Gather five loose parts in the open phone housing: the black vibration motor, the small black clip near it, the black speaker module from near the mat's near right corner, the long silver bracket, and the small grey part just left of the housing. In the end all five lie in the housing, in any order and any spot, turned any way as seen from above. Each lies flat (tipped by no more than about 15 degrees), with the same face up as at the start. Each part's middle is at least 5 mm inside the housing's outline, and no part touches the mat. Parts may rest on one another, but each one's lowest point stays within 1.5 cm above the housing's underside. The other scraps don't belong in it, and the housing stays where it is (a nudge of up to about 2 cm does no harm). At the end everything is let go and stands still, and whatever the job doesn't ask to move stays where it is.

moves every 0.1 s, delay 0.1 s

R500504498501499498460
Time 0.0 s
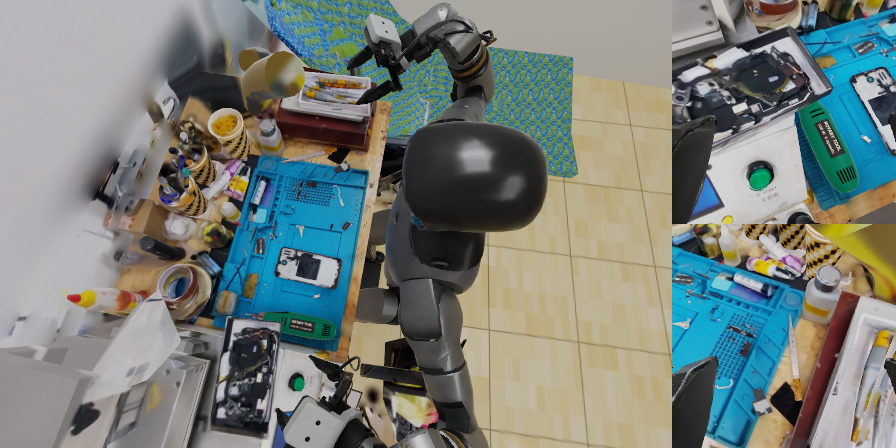C573 R508629361422560484480500598082e571628360 L485630227432559544553498585082e546627206

R499508497501497495460
R499518493503494489470
R498525490505491485489
R498538488507489482500
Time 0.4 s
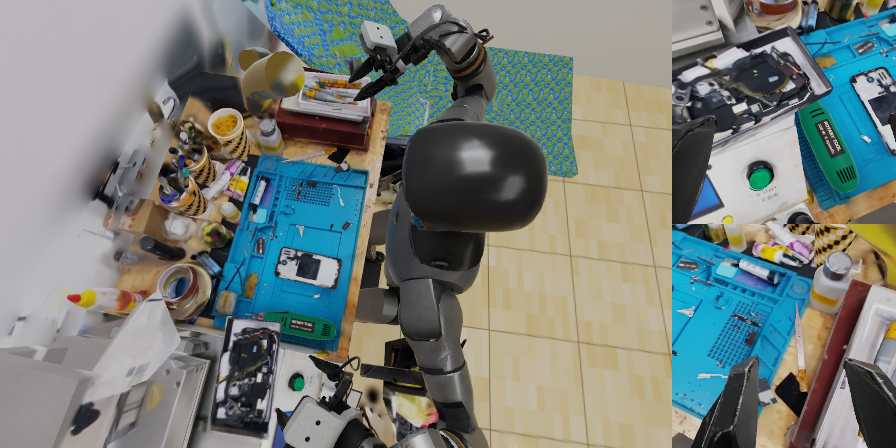C573 R508633360427566481476501597040e571626360 L485630227432559544553498585082e546627206

R498546487507488481500e501489501
R498557487508488481500e500491501
R498563483507486482500
R497566484508486483500
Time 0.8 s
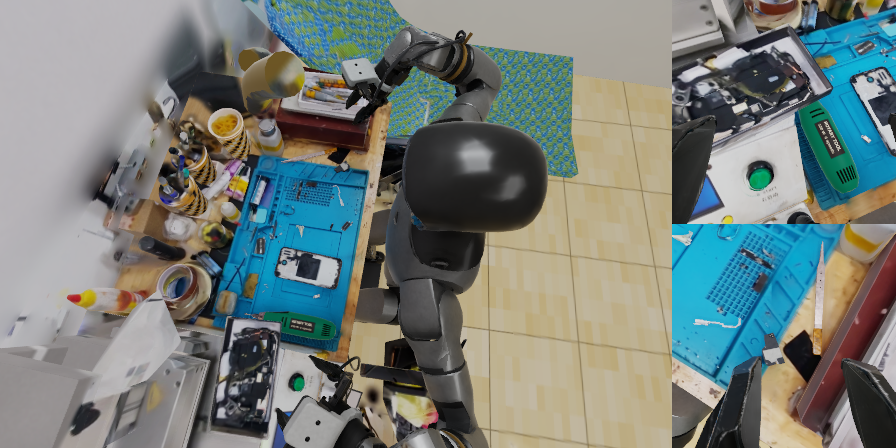C573 R508650356448583479464500593039e570623361 L485630227432559544553498585082e546627206

R498568486509486482500
R498562490511487482500
R500557492511488482500
R504548495510490482500
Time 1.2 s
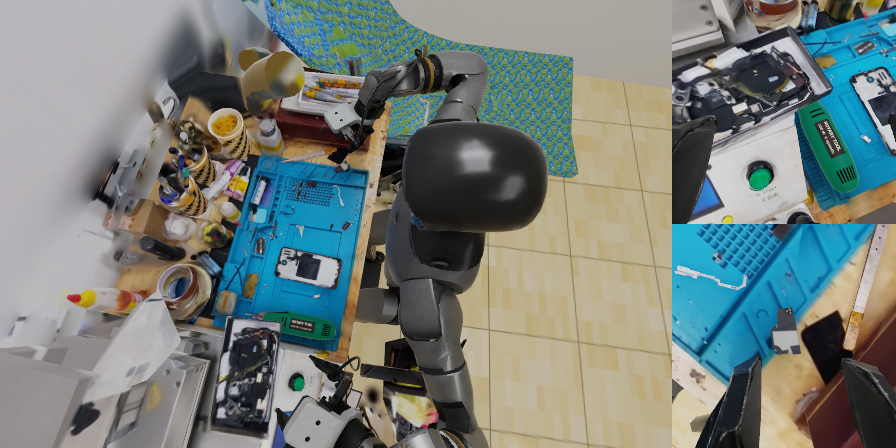C573 R506671351469593483448498585039e561622364 L485630227432559544553498585082e546627206

R508542495508491481500
R509530498507494485500
R511524500506496489500
R509514501503498494500
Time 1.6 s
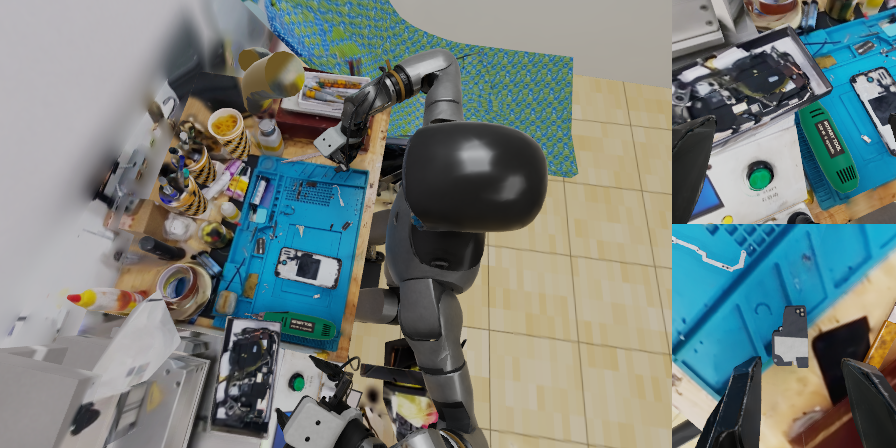C573 R506683350487598489439501580039e549623367 L485630227432559544553498585082e546627206

R502505502
R498499502
R496497500
R496497500
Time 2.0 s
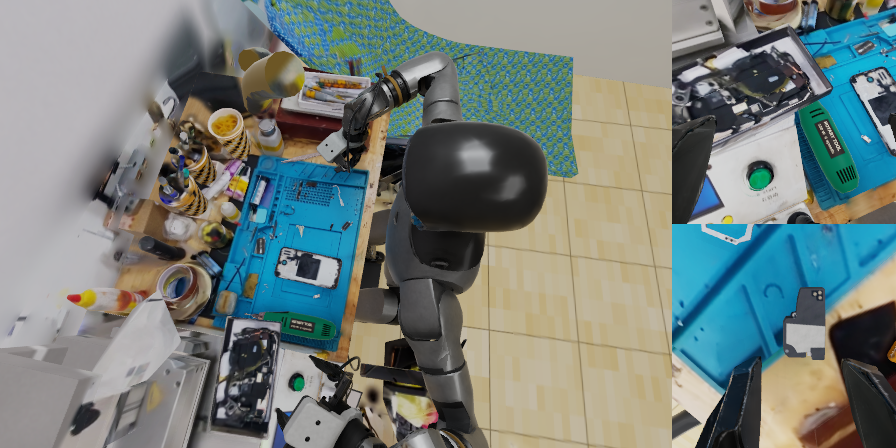C573 R508686350491599490439502579039e548625367 L485630227432559544553498585082e546627206

R496497500
R497497500
R497498501
R498498501
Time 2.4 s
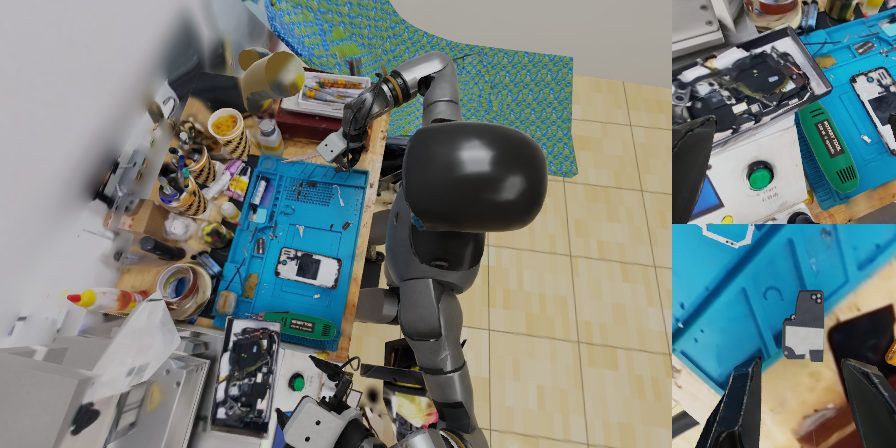C573 R508686350491599491438502579039e548625367 L485630227432559544553498585082e546627206

hold
hold
hold
hold
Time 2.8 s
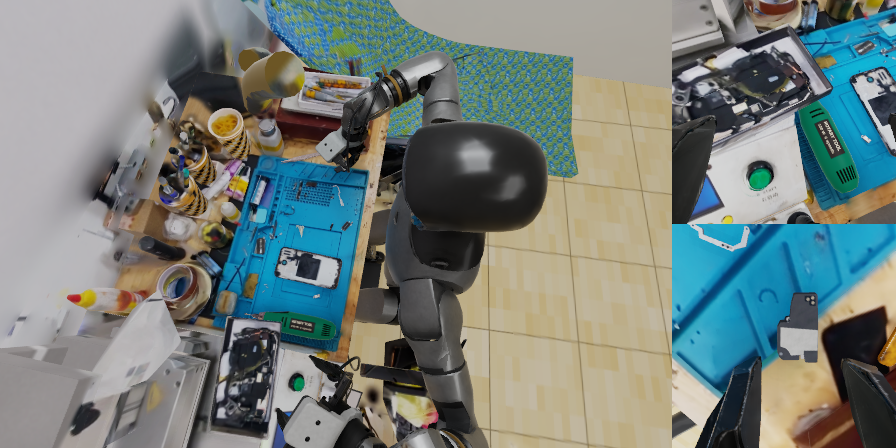C573 R507685350490599491438501579039e548625367 L485630227432559544553498585082e546627206

R500502499
R499504499
R499507499
R499508499
R499507498
R499507498
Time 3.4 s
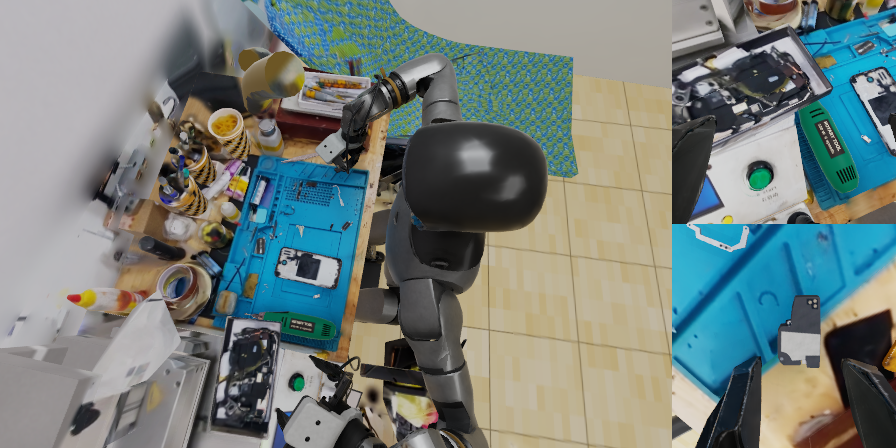C573 R507687350490599491438501579039e548626367 L485630227432559544553498585082e546627206

R499507498
R499507499
R498507499
R499507498
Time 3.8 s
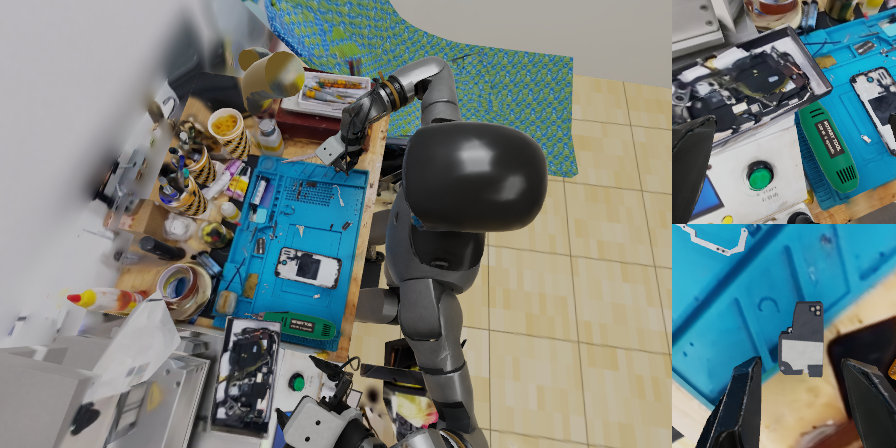C573 R507689349490599491438501579039e547627366 L485630227432559544553498585082e546627206

R499507498
R499508499
R499508499
R499508499
